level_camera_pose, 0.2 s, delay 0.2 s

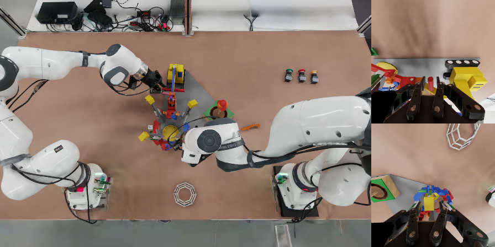R -21 871 242, -25 93 28, -81 -5 -58, 51. L -129 945 553, 49 87 -3, 7 0 100, 32. Camera 1058, 0 94 34, 100 0 0
R495718311475593528419495442051 L468736388549587497507500600032

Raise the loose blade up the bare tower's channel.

R496718310475593528419496441052 L468736388550587497507500600031
